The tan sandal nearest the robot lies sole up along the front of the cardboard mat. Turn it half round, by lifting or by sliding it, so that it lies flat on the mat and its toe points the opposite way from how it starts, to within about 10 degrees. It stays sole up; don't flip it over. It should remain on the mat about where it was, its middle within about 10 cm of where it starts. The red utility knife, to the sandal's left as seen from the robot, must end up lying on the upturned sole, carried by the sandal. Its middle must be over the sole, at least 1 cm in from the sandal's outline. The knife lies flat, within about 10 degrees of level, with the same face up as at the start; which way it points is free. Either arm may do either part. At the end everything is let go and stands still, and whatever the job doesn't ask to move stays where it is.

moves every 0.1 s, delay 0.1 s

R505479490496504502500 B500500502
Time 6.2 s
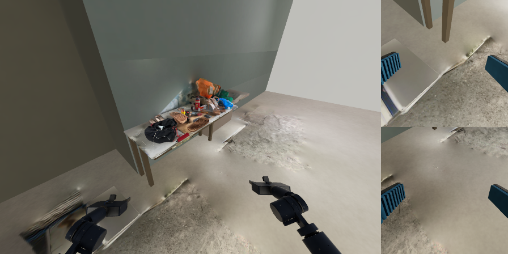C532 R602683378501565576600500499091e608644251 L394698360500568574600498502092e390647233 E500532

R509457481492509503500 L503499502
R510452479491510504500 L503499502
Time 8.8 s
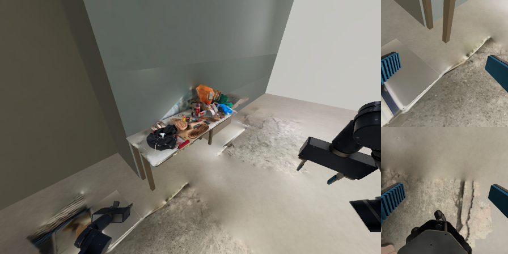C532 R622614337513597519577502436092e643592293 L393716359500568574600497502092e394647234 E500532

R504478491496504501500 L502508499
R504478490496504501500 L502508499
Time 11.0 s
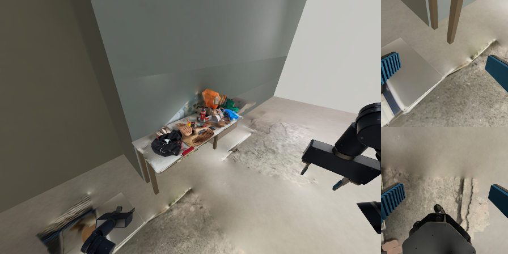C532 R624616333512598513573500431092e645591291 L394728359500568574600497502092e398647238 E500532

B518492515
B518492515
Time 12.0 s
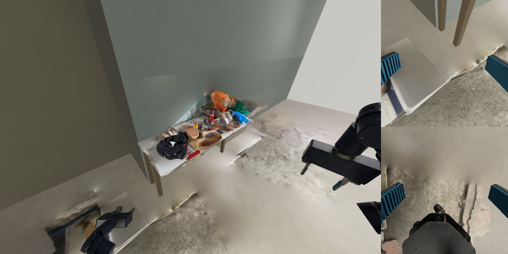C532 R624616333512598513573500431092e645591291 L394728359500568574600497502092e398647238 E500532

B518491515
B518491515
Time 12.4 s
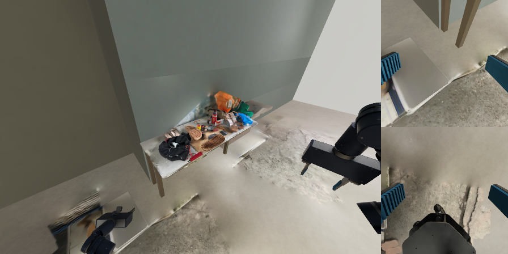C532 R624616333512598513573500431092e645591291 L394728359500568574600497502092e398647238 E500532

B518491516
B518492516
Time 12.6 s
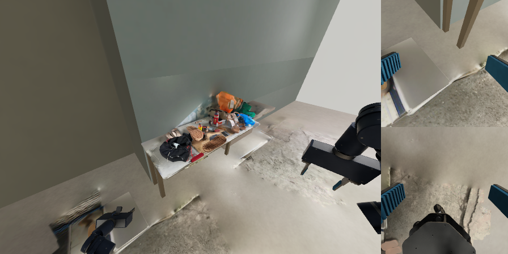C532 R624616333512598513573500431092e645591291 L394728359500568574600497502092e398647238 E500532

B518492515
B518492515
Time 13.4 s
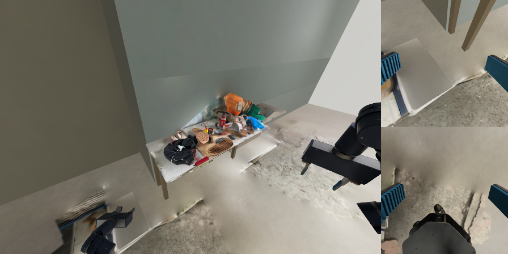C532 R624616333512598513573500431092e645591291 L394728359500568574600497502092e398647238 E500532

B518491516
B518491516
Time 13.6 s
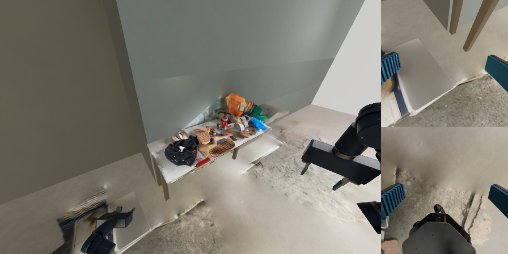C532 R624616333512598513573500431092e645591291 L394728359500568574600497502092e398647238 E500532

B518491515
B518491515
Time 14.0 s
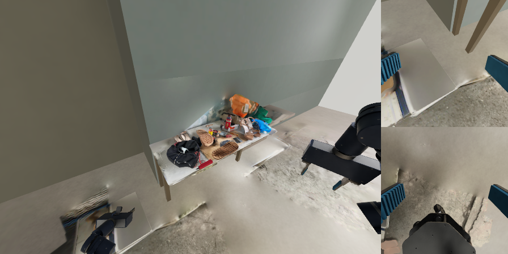C532 R624616333512598513573500431092e645591291 L394728359500568574600497502092e398647238 E500532

B518491515
B518491515
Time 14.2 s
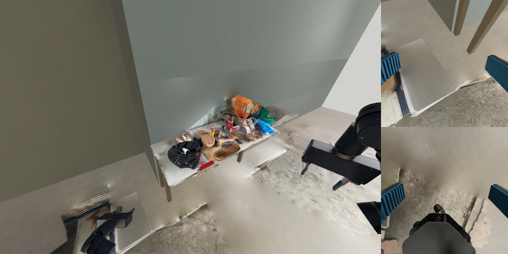C532 R624616333512598513573500431092e645591291 L394728359500568574600497502092e398647238 E500532

B518491516
B518491516
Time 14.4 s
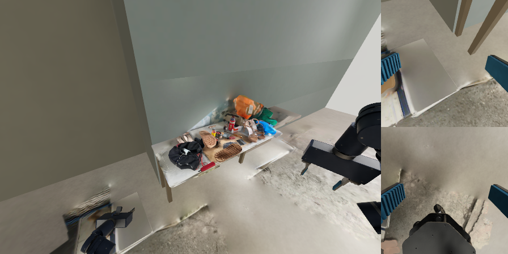C532 R624616333512598513573500431092e645591291 L394728359500568574600497502092e398647238 E500532

B518491515
B518491515
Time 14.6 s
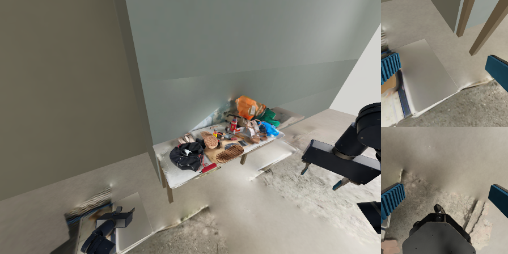C532 R624616333512598513573500431092e645591291 L394728359500568574600497502092e398647238 E500532

B518491515
B518491515
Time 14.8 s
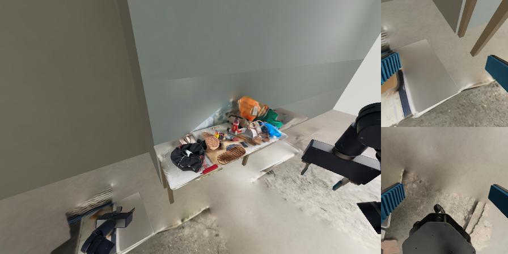C532 R624616333512598513573500431092e645591291 L394728359500568574600497502092e398647238 E500532

B518491516
B518491516
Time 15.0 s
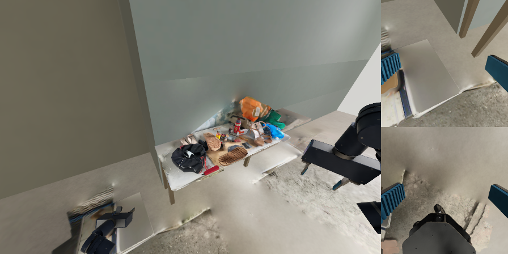C532 R624616333512598513573500431092e645591291 L394728359500568574600497502092e398647238 E500532

B517491515
B517491515
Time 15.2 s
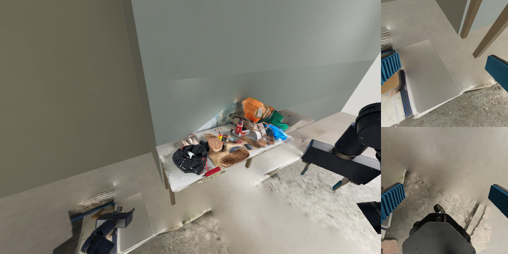C532 R624616333512598513573500431092e645591291 L394728359500568574600497502092e398647238 E500532

B517491515
B518491515
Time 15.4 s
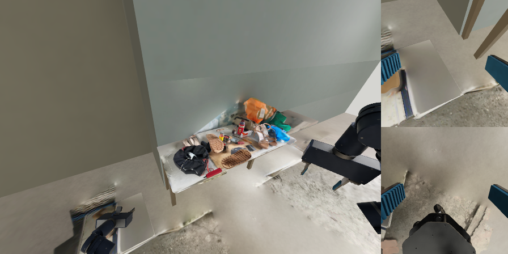C532 R624616333512598513573500431092e645591291 L394728359500568574600497502092e398647238 E500532

B518491516
B518491516
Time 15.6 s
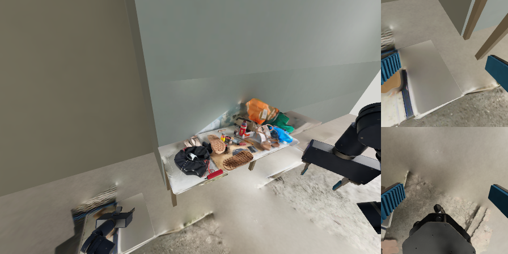C532 R624616333512598513573500431092e645591291 L394728359500568574600497502092e398647238 E500532

B518491515
B518491515
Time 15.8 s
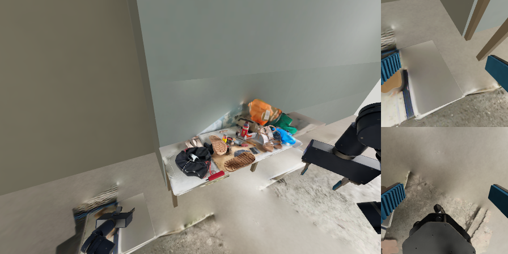C532 R624616333512598513573500431092e645591291 L394728359500568574600497502092e398647238 E500532

B518491515
B518491515
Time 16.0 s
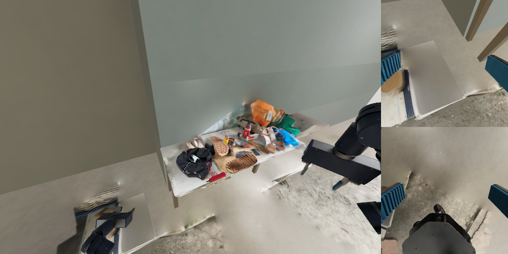C532 R624616333512598513573500431092e645591291 L394728359500568574600497502092e398647238 E500532

B518491516
B517491515
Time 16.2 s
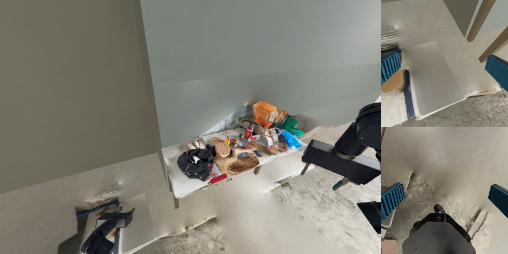C532 R624616333512598513573500431092e645591291 L394728359500568574600497502092e398647238 E500532

B517492515
B517492515
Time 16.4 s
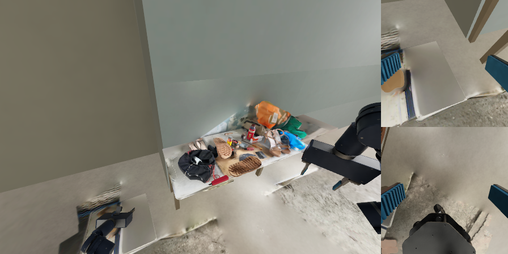C532 R624616333512598513573500431092e645591291 L394728359500568574600497502092e398647238 E500532

B518492515
B518492516
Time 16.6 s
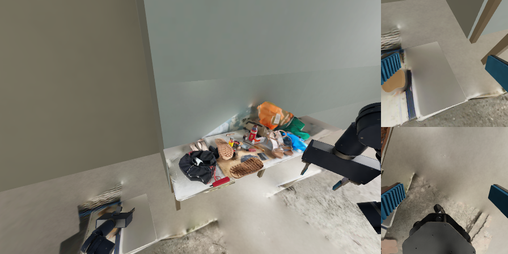C532 R624616333512598513573500431092e645591291 L394728359500568574600497502092e398647238 E500532

B518492516
B518492515
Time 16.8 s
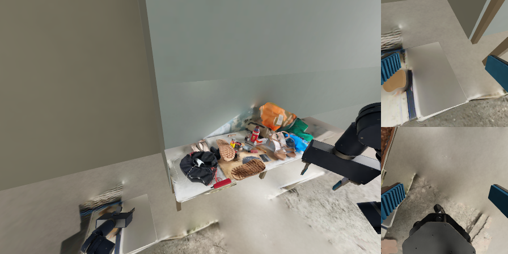C532 R624616333512598513573500431092e645591291 L394728359500568574600497502092e398647238 E500532

B518492515
B518492515
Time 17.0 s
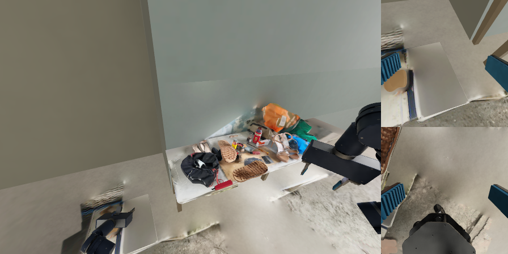C532 R624616333512598513573500431092e645591291 L394728359500568574600497502092e398647238 E500532

B519492515
B519493516
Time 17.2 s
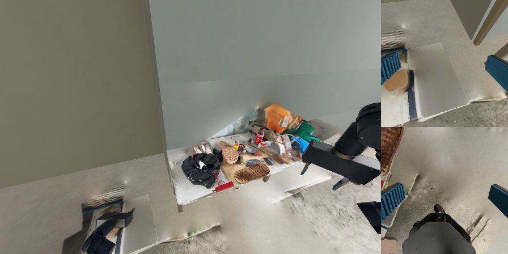C532 R624616333512598513573500431092e645591291 L394728359500568574600497502092e398647238 E500532

B519493515
B519493515
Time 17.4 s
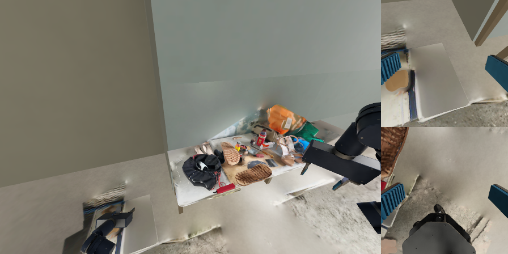C532 R624616333512598513573500431092e645591291 L394728359500568574600497502092e398647238 E500532

B519493515
B519493516
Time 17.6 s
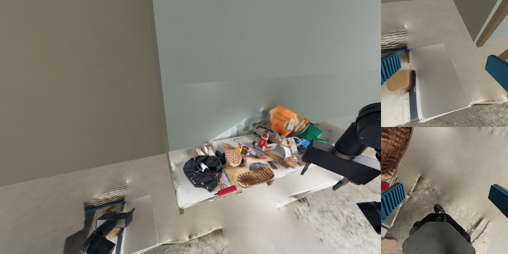C532 R624616333512598513573500431092e645591291 L394728359500568574600497502092e398647238 E500532

B519493516
B519493516
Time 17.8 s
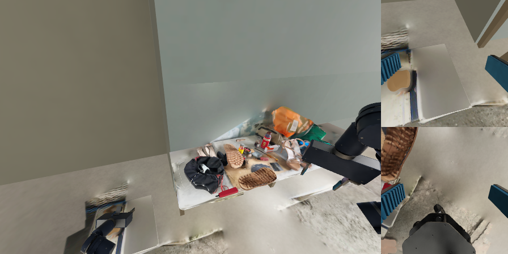C532 R624616333512598513573500431092e645591291 L394728359500568574600497502092e398647238 E500532

B518493515
B518493515
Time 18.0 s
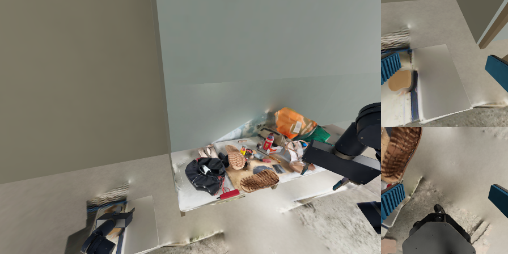C532 R624616333512598513573500431092e645591291 L394728359500568574600497502092e398647238 E500532

B518493515
B519493515
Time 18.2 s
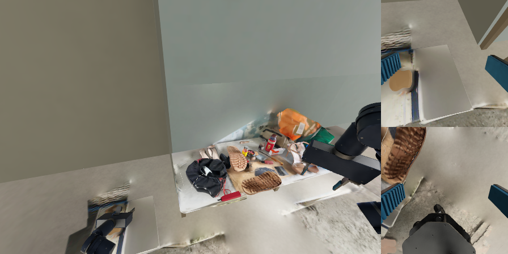C532 R624616333512598513573500431092e645591291 L394728359500568574600497502092e398647238 E500532

B519493515
B519493515
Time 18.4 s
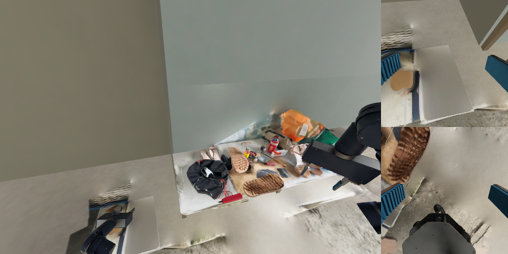C532 R624616333512598513573500431092e645591291 L394728359500568574600497502092e398647238 E500532

B519493515
B519493515
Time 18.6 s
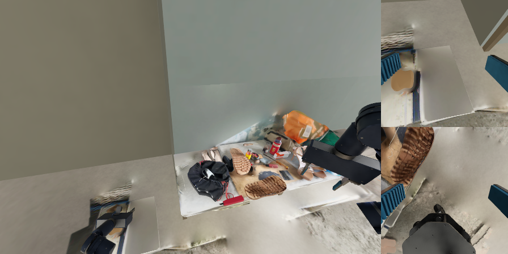C532 R624616333512598513573500431092e645591291 L394728359500568574600497502092e398647238 E500532

B519493516
B519493516
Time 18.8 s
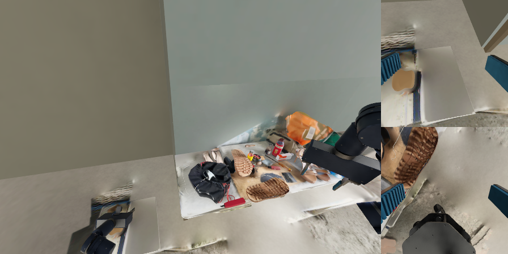C532 R624616333512598513573500431092e645591291 L394728359500568574600497502092e398647238 E500532

B519493516
B519493515
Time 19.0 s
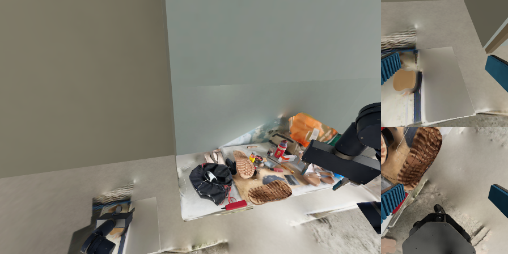C532 R624616333512598513573500431092e645591291 L394728359500568574600497502092e398647238 E500532

B519493515
B519493515
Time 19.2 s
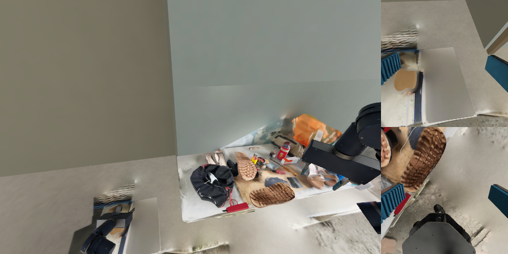C532 R624616333512598513573500431092e645591291 L394728359500568574600497502092e398647238 E500532

B519493515
B518493515
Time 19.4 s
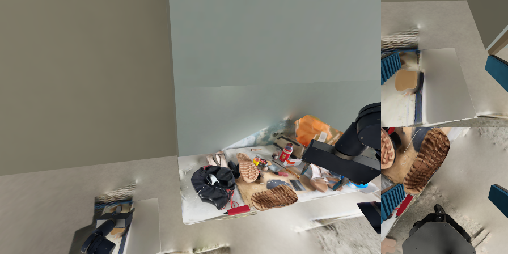C532 R624616333512598513573500431092e645591291 L394728359500568574600497502092e398647238 E500532

B518493515
B518493515
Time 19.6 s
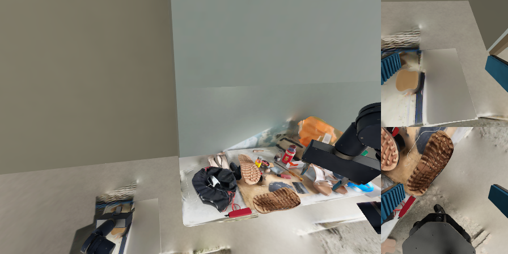C532 R624616333512598513573500431092e645591291 L394728359500568574600497502092e398647238 E500532

B519493515
B519493515
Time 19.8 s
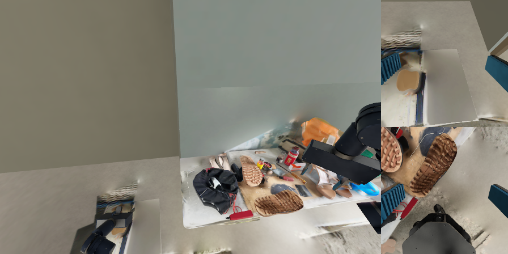C532 R624616333512598513573500431092e645591291 L394728359500568574600497502092e398647238 E500532

B519493516
B519493516
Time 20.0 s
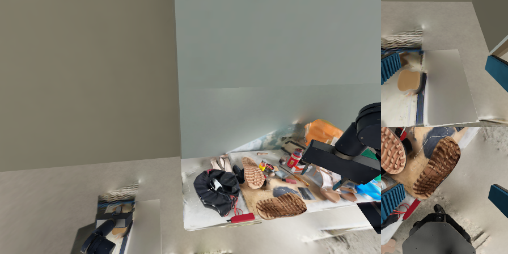C532 R624616333512598513573500431092e645591291 L394728359500568574600497502092e398647238 E500532

B519493516
B519493515
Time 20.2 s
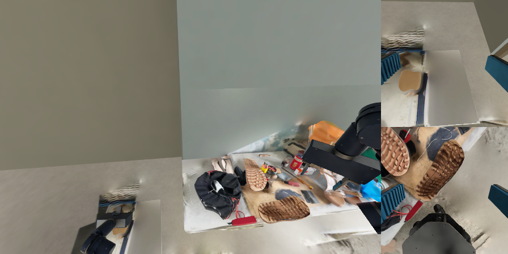C532 R624616333512598513573500431092e645591291 L394728359500568574600497502092e398647238 E500532

B519493515
B514495511
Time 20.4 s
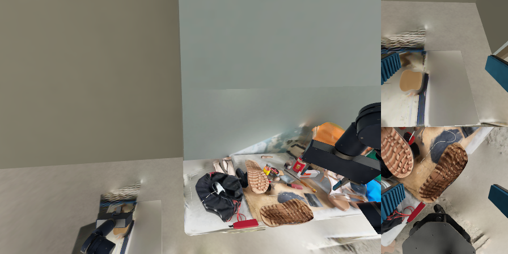C532 R624616333512598513573500431092e645591291 L394728359500568574600497502092e398647238 E500532

B510497507
B505499504
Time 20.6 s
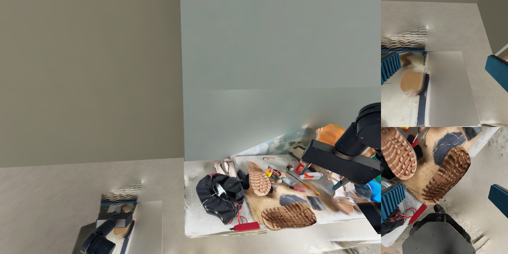C532 R624616333512598513573500431092e645591291 L394728359500568574600497502092e398647238 E500532

hold
hold
